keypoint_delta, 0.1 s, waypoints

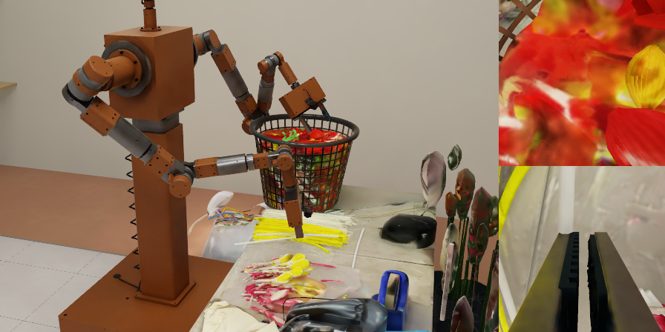R 162 853 1704, 20 98 6, -7 8 -99, 4. L 259 600 2105, 53 82 -21, -75 35 -56, 88. Camera 927, 0 34 94, 100 0 0

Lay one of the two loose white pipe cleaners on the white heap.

R501495504502498499502499508 L500500500500500500500500499
